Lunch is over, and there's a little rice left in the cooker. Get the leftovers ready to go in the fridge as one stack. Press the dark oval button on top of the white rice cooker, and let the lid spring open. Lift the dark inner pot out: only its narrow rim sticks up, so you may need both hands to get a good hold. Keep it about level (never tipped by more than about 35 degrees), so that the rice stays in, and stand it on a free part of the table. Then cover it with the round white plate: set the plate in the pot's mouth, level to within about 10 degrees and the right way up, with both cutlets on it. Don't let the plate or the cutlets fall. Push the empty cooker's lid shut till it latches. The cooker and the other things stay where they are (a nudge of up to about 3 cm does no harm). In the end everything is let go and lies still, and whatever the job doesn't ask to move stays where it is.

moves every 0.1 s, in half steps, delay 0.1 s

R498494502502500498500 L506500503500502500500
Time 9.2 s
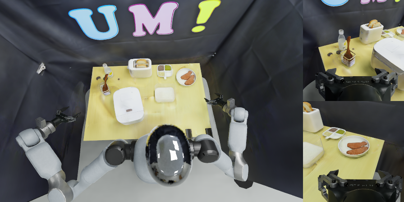C571 R618769357464560572589500545102e626732215 L360730314536558573591496458102e390699191

R498486504504502496500 L509500505500506502500
R493468509507504491492 L523502511502514504493e488464501
R488456513512504487492e504488486 L531504514503518506493e483456504
R476442517516502488486e506484487 L537508514501522508487
R472442517514502485490 L544506519501526508491
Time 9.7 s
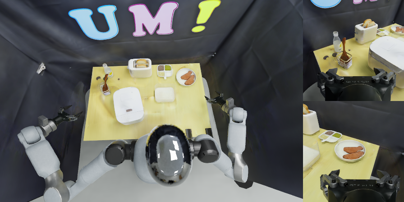C571 R617762359471557577591491542095e625732214 L365730316541558570586500449095e388694192

R464440518514502487487 L548504520503528510487
R460440517515500490491 L548504518503526510491e482466518
R454444519515500492488e508492501 L548504518503526510487e480460518
R450448518513500493492e516484504 L548504518503526510491
R440456513509496495489 L547502515505526511488
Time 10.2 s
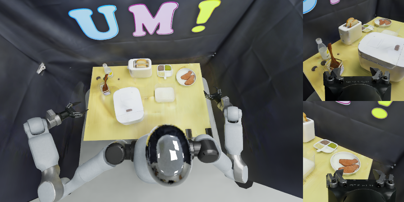C571 R609748364478549584590477537076e625732213 L377731322551561561571509431077e383688198

R440458513509496495492 L549504514505528511492
R438458515508496497489 L549504512505528511487e483470524
R436462515508496499492e526482521 L549504512505526511491e483466522
R432464512506496499489e533472524 L547504511503524510487
R429474506502494498492 L549502512503526510491
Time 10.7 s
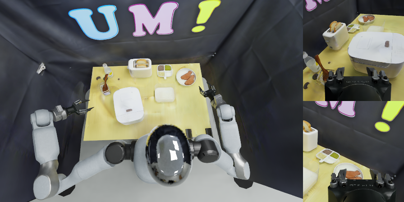C571 R595738368478544587589472536061e629730218 L389732325558564550552518417059e379684203

R427474508502492500489 L549502510505528513487
R429478506502494500493 L547504508505526513491
R429482504502494500490 L550502506505526513487
R426486499500492502493 L550502506505526513491
R428488500498494502490e544444555 L550504506503526512487
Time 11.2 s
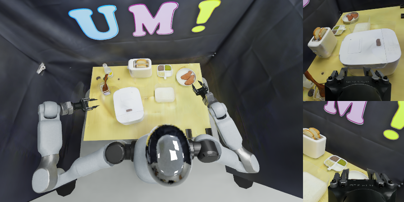C571 R578733370474543587588473539046e638721227 L401733328561569539529526408041e376683210

R426490497496494502493e543444563 L548504506503526512491
R424494493496492502490 L548504504505526513487
R426494493496492502493 L546504501505526513491
R426496491494494503492e524458573 L548504502503526512486
R429496490494494501495e519460577 L546504503503526512490
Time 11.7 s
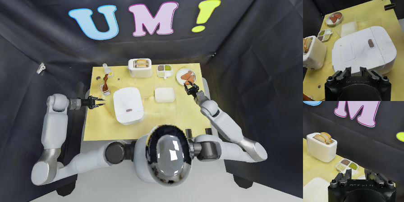C571 R560732369470546583587478544032e646712242 L412734329560575527504531405022e373681218

R429500486494492499500 L546506501502526514488
R427502484492492501500 L544506499502526514492
R428502482490494503500e499478580 L547504497502526514494
R430500482492494501500 L544506499502526514500
R430502478492492501500 L544506499502526514495
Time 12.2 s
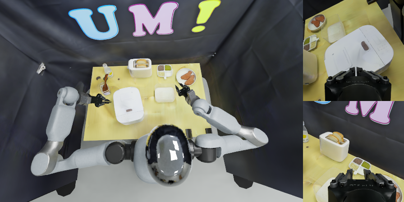C571 R545733366466552578586483549029e648707260 L423735330556581516481532407005e371680227

R429504474488492501500e485486579 L542506499500524516500
R433506472488492501500e480482582 L541506497500524516500
R435504474490492501500 L541506497500526516500
R437508469486494498500 L539508496500524516500
R435508466486492498500e465494578 L541506497500522516500
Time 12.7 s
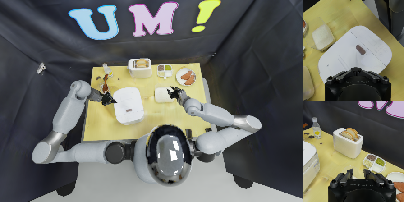C571 R527736358462561569583490555029e642705281 L434738329545589504455527415000e369678241

R439506467488492497500 L539508496498522518500
R444510465486492496500 L537508496498524518500
R440508461484490496500e458484570 L535506496498522518500
R446508462484492496500e457470572 L535506496498520520500
R470502482494496497500 L521504496499512512500
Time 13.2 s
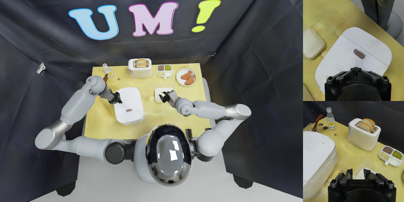C571 R512740347459572556579496562029e632704299 L444740329530595495436516425000e370675257

R474502481494494497500 L517504496497510512500
R471506474491494495500e475460543 L518506498496512514500
R467504474491494495500e472448547 L520506498498514514500
R485500490 L508504497499506506500
R487500490498498498500 L506502497497504506500
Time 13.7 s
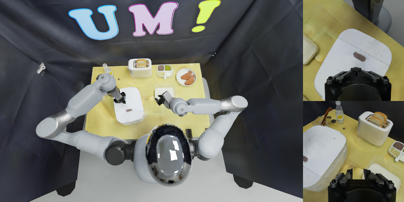C571 R505741341459577549576499565029e625696309 L449741328519598491427508432000e373668269

R485502486496498498500e490458521 L508502499497504508500e511468523
R483502486494496499500e490446521 L510502499499506508500
R493500495 L506502501499504506500
R493502493498498498500 L506502499500504504500
R491502491e490456515 L504500498e511466509
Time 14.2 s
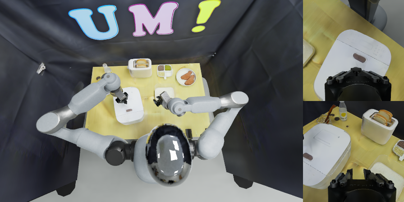C571 R502742338459579546574500567029e623690313 L451742328513599489425503434000e375663273

R493500495496498498500e492442515 L504502498498502504500e513458510
R496500496 L502500500497504506500
R492500497 L504500500
R494502495e493474507
Re498474502 Le506480501
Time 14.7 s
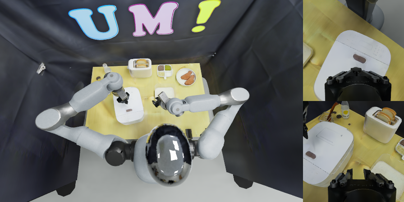C571 R500742336459581543574501568029e620682316 L452742327510599488423500436000e378657276

Le506480501
hold
hold
hold
hold
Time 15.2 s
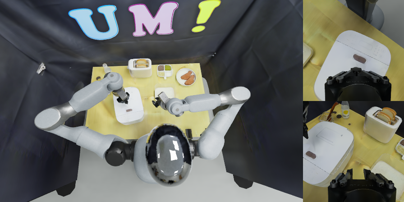C571 R500742336460581543573500568029e620680317 L452742327510599487423500436000e378655276

hold
hold
hold
hold
L500512496
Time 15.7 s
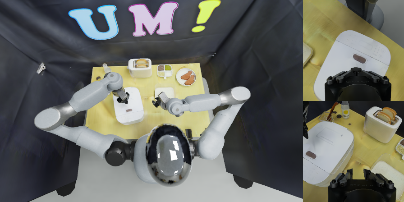C571 R500742336460581543573500568029e620679317 L452742327510599488423500436000e378655276

L501522492
L500544480e502492498
L499558474e502490498
L497560470
L501558474
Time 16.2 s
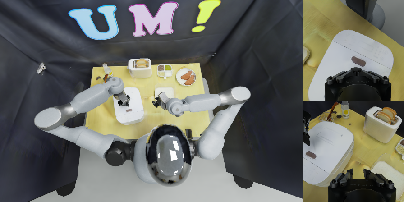C571 R500742336460581543573500568029e620679317 L452751324510599488423500436000e379654276

L500550482
L499542490
L500532496e509490513
L498524496e511486513
L496514500
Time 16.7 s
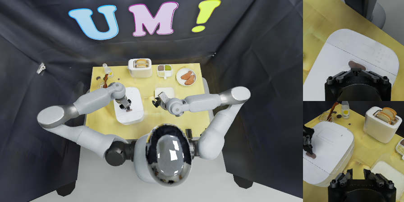C571 R500742336460581543573500568029e620679317 L453762321510599488423500436000e379655278

L498512500
L498508500
L498506500
L498494496
L499482492
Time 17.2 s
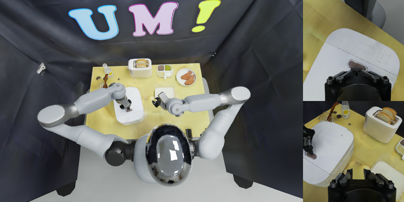C571 R500742336460581543573500568029e620679317 L453763321510599488423500437000e379654278

L497468475e493486475
L498462464e488488462
L496464449
L497466441
L500476452
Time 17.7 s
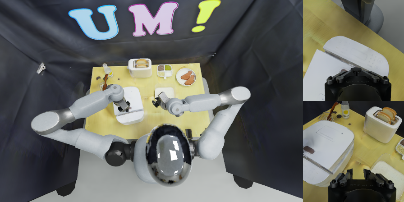C571 R500742336460581543573500568029e620679317 L452754314510599488423500436000e377652270

L500482468e493494473
L500492484e499488488
L501498494
hold
hold
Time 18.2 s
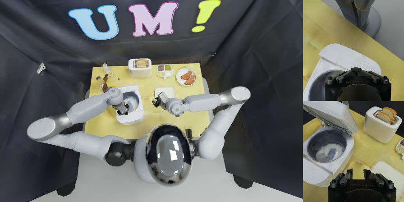C571 R500742336460581543573500568029e620679317 L452751308510599488423500436000e375653264

hold
hold
hold
R494502503498500500500 L496502502500500502514
R487506505 L491502505502502502506
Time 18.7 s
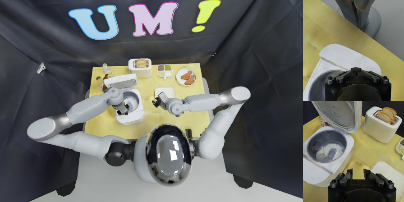C571 R499742336460581543573501568029e619679317 L452751308510599488423500436001e375653264

R476510515498502498500e469476523 L480506514502502502505
R467516520e456472531 L472508519e501490490
R458520529498502496500 L465510526502498502505e501486488
R452524533496504496500 L460510532504498502505
R448526534496504496500 L458510531504500502508
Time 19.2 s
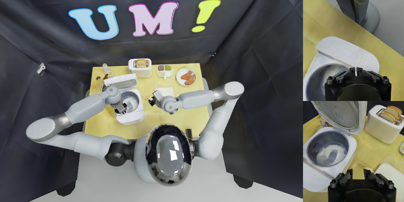C571 R491746339461582541574501567029e610676323 L446753312508599489422499437007e375652263

R448528532496504498500e434492531 L458510531504500502506
R448528530494504497500e435490527 L458510531504500502509e503488492
R452524535496504496500 L458510529504498502506e505480494
R450524534496504496500 L458510531504498502508
R448526530496504496500 L460512530502500502505
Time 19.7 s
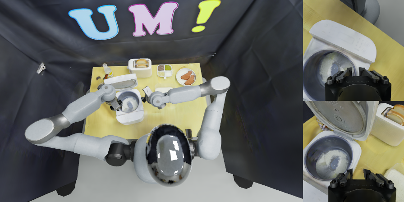C571 R478752347465585539576501565029e593676331 L435756320506600492422500438019e375651261

R448528530496504496500 L467518528502500502506
R450530530496504498500 L473526527
R460536532496504498500 L481534524e511482525
R470540533 L485540522e514482532
R482544530 L488538517
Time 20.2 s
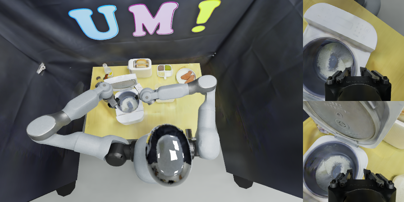C571 R465760354468587537577501563029e580679334 L429762327505600494422500438025e376650264

R491544523 L493532511
R496536516 L497522510
R499530512 L497518508
R501526510 L497514506
R501524508 L498512504
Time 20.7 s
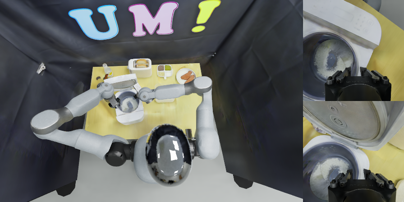C571 R463768358468587537578501563029e576684334 L428769329505600493422499438025e378649270

R499518506 L498510504
R500512504 L498506504
R502510502 L500506502
R502512502 L500508502
R502514502 L500508502
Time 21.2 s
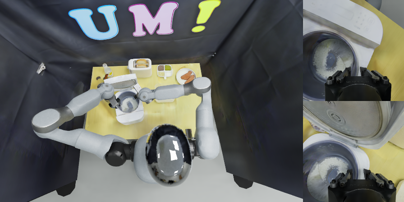C571 R463772359468587537578501563029e576686334 L428771329505600493422499438025e378650271

R502512504 L498506502
R500510502 L498504504
R500508502 L500506502
R500506502 L500504502
R502504502
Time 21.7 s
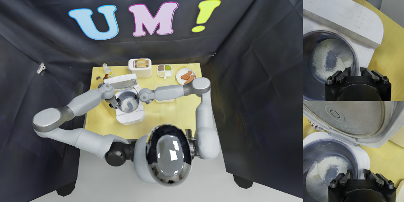C571 R463774359468587537578501563029e575687334 L428772329505600493422499438026e378650272

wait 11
R500500500
L498500502
R500500500500502500472 L498500502502500500474
R500500500500502500472 L498500502502500500474
R498500498498500500482 L502500500500500500485
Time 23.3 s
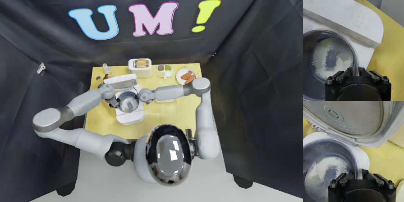C571 R463774359469587538578501562013e575687334 L428772329504600494422499438011e378650272

R500498502500500500494 L502500500500500500494
R500498502500500500494 L502500500500500500494
R500498502500500500494 L502500500500500500494
R500494502 L502496500
R500488502 L502490500
R500468502 L500470500
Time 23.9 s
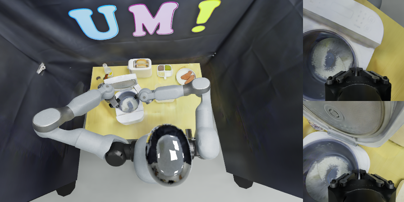C571 R463774359469588537578501563007e575687334 L428773329504600494422499438007e378650271

R500452502 L500454500
R500428504 L502434502
R498412504 L502418502
R497396506 L500404502
R497390506 L500398502
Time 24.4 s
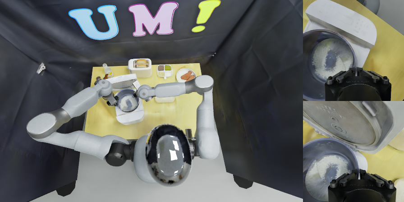C571 R463759358469588536578501562007e576679335 L428757329504600493422499437007e377647265

R498392500 L502398498
R500394496 L503402494
R501408492 L503416488e514452463
R501420488e503434490 L504428486e520444464
R499444488e501442490 L502452486
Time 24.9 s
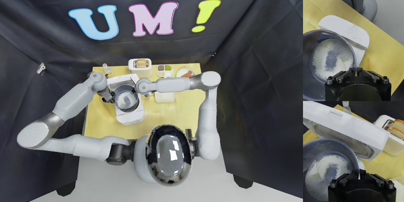C571 R464735356469588536578501562007e578665334 L428733327504600493422499437007e378641256

R501462492 L501470490
R499482494 L501488492e514474487
R498490500 L500496498e513474491
R498494500
R498494500
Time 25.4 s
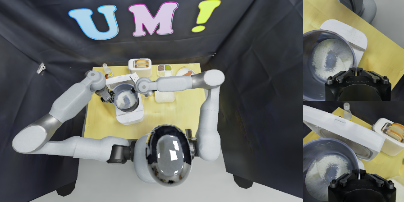C571 R464730355469588537578501562007e578658332 L429728325504600494422499438007e381634253

R498494500
R498496502
R498496502
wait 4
R506500499 L508500497
R513500495 L515500494
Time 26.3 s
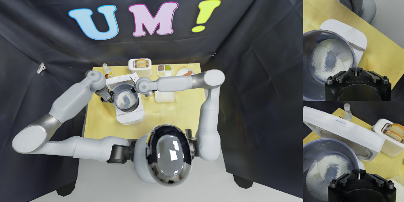C571 R464729355469588537578501563007e579658332 L429727325504600494422499438007e381633253

R531500492 L533500490e530452501
R544500489e542484489 L546500485500498500494e542436505
R554500484500498500495e554480484 L557500480
R563504481 L565504477
R567504480 L569502478500500500494e538456517
